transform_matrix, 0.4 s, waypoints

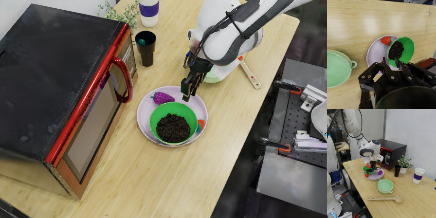R 469 127 116, 8 31 -95, 25 91 33, 38. Camera 339 714 972, 19 -50 -84, -94 -35 0
matrix: -0.964 0.253 0.084 0.469 0.267 0.911 0.314 0.127 0.003 0.325 -0.946 0.116; gripper: 0.038

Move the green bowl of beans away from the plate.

matrix: -0.964 0.252 0.084 0.474 0.266 0.912 0.313 0.149 0.003 0.325 -0.946 0.054
